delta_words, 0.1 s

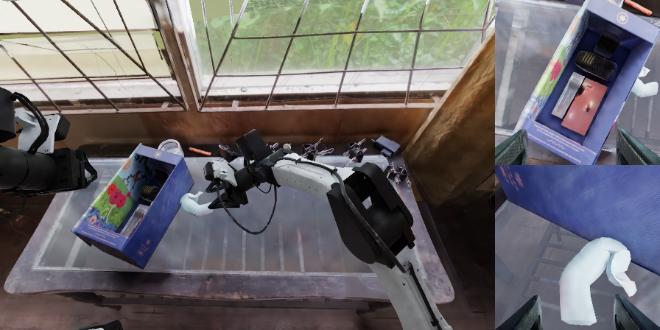R -133 639 354, -86 47 -21, -23 2 97, 49. L -349 407 279, -4 88 48, 99 -3 13, 60. Camera 709, -5 81 58, 100 6 0

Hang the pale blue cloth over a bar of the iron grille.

R down 1 away 1 tipaway 0 close 1 L open 1
